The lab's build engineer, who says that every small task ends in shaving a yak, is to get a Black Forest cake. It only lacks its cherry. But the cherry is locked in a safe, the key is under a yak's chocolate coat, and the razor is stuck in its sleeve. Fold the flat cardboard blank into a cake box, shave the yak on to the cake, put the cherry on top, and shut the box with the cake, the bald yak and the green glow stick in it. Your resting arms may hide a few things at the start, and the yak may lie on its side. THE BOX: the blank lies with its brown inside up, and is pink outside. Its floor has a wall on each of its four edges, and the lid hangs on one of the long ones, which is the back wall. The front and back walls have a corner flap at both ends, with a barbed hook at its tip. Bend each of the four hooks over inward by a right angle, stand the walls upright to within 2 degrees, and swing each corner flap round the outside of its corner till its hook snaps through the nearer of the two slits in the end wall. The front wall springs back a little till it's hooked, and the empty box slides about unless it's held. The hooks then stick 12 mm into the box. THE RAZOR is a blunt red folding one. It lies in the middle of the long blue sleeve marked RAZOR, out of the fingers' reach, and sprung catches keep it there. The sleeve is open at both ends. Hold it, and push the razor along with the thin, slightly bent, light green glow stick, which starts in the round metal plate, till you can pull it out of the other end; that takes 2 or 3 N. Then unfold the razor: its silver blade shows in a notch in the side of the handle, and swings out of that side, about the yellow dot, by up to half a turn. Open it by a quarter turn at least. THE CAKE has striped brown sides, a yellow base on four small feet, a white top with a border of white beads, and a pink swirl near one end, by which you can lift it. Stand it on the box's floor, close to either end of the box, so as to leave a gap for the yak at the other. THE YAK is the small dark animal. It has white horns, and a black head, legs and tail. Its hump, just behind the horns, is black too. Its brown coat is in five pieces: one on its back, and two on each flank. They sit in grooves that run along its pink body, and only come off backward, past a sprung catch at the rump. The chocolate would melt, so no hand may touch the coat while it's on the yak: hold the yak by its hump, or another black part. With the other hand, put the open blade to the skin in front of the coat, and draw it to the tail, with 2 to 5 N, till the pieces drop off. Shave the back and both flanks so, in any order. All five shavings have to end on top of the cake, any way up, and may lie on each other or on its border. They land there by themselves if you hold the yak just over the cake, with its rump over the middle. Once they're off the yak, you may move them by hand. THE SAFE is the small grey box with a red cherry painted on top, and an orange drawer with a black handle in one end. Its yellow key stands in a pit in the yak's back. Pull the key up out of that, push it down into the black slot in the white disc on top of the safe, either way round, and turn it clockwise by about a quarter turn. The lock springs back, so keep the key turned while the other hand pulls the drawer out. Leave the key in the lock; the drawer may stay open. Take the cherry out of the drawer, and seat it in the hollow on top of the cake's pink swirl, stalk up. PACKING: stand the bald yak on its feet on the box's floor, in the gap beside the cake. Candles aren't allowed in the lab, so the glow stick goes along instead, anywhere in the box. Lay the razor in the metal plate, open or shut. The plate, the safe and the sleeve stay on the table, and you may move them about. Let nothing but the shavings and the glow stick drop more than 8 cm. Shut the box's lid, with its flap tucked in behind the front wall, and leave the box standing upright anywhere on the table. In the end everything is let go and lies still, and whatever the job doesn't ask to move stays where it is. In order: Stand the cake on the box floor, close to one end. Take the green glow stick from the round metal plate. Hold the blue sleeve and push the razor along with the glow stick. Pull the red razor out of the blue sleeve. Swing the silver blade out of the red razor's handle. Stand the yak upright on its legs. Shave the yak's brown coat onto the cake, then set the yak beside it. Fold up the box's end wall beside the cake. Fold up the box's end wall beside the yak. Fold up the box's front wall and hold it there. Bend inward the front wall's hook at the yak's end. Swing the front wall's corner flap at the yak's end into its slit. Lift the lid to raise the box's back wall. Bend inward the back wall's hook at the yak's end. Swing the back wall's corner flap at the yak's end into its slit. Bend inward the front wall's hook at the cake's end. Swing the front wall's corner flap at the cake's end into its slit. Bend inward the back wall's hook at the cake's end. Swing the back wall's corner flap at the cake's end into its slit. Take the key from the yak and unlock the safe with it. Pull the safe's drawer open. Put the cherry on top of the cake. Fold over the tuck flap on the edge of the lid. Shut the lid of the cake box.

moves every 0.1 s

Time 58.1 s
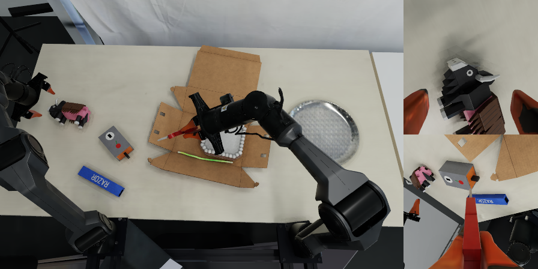C568 R483663314425566502540547421012 L361696355502597525542477588077

L500508508500466491500
L499505505501480495500
L498501503501491498500
L498501502
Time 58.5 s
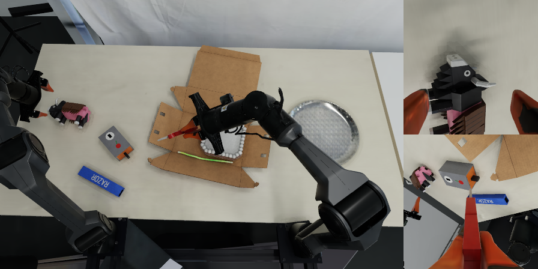C568 R483663314425566502540547421012 L361697356502597525519476595077

L498501501
L498501501
L498501501
L498502501
L498501501
L498501501
L498501501
L498501501
L498501501
L498501501
L498501501
L498501501
L501518505497499498507
L503534508493499496507
L503540510493499496500
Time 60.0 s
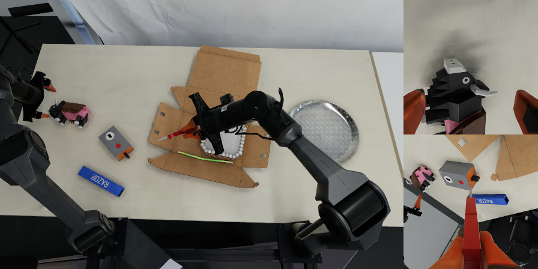C568 R483663314425566502540547421012 L361703358503598522518478596084

L502538509494499497500
L503533505496500498500
L503530504
L503519503
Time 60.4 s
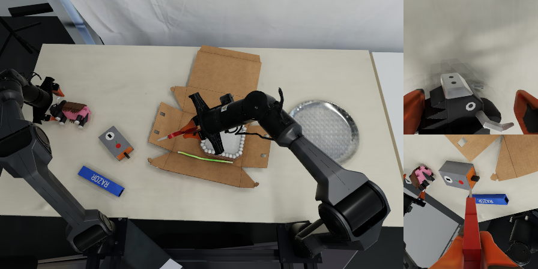C568 R483663314425566502540547421012 L362713360505598518517482597084

L503509501
L503502500500500499460
L503499500500500499460
L502499499500500499460
